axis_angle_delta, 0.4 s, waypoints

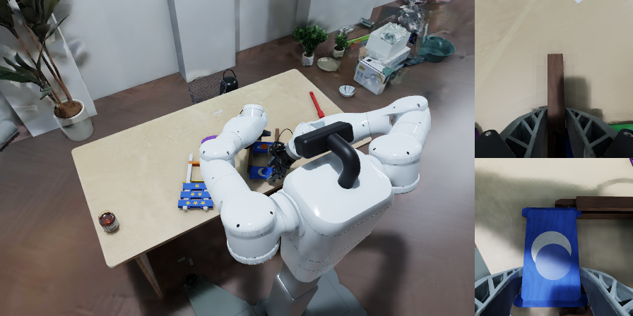R 363 -93 30, 26 43 -87, 85 -52 -1, 54. L 561 -114 23, 38 -24 -89, -53 -85 0, 16. Camera -277 364 1099, 56 -27 -78, -43 -90 0

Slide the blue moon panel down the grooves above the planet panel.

right position: 0.5 -0.3 0.0; rotation: 0.16 -0.30 0.94 0.1; gripper: 1.3
left position: 0.0 0.0 0.0; rotation: 0.02 0.52 0.85 0.2; gripper: 0.0
